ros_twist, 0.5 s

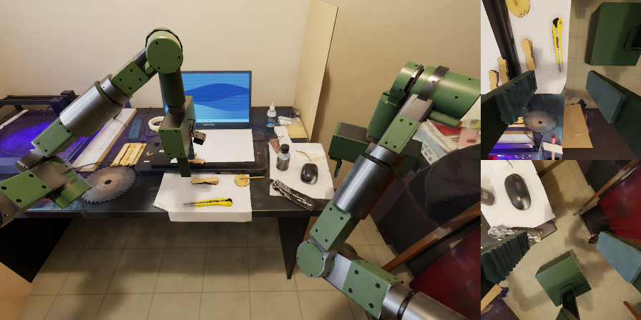R 545 -290 156, 23 -14 -96, -51 -86 0, 86. L 584 134 174, -1 0 -100, -100 -1 1, 62. Base. Head 0 40. Camera 137 -1 558, 77 0 -64, -1 -100 0

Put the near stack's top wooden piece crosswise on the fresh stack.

right_twist: {linear: {x: 0.000, y: 0.000, z: 0.000}, angular: {x: 0.00, y: 0.00, z: 0.00}}
right_gripper: {position: 0.086}
left_twist: {linear: {x: 0.000, y: 0.000, z: 0.000}, angular: {x: 0.00, y: 0.00, z: 0.00}}
left_gripper: {position: 0.061}
cmd_vel: {linear: {x: 0.049, y: 0.010}, angular: {z: 0.006}}
head: {pan: 0.00, tilt: 0.00}
